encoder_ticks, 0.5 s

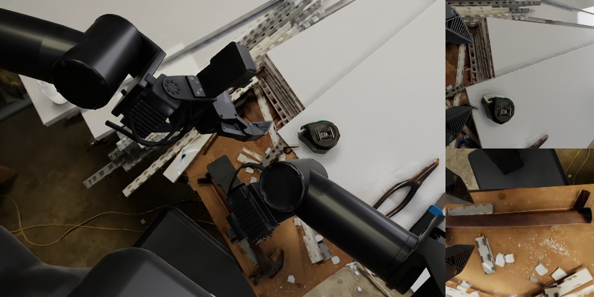R joints -68 -11 106 -91 -120 68 -55, 219 -18 71, -4 -13 -99, 94 -35 0, 55. L joints -48 73 -65 -142 96 31 46, 397 122 294, 62 -34 -71, -48 -88 0, 84. Camera 169 23 943, 18 15 -97, 63 -78 0
1277,1926,3252,1011,682,2822,1427,55,1506,2877,1311,434,3135,2402,2574,84

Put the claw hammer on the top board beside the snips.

1302,1936,3255,1034,720,2825,1444,49,1506,2877,1311,434,3135,2402,2574,84
